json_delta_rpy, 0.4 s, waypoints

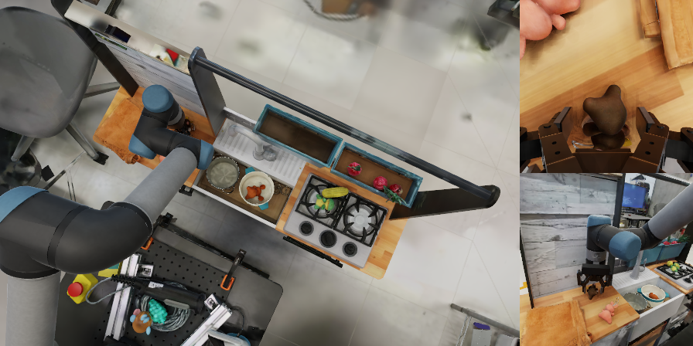R 695 237 141, 0 0 -100, 42 91 0, 61. Camera 532 -157 1312, 13 7 -99, 47 -88 0

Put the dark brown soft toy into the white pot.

{"arm": {"grip": 0.04}}
